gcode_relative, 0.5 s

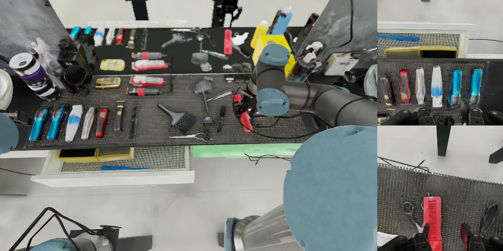R 474 -260 77, 0 0 -100, -13 99 1, 48. L 372 490 237, 34 0 -94, 0 100 0, 46. Camera 62 -6 747, 48 -3 -87, -4 -100 1

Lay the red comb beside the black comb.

T1 G91 G1 X0.0 Y-0.8 Z-0.2 A0.0 B0.0 C0.0 S47.3
T2 G91 G1 X0.0 Y0.0 Z0.0 A0.0 B0.0 C0.0 S45.9
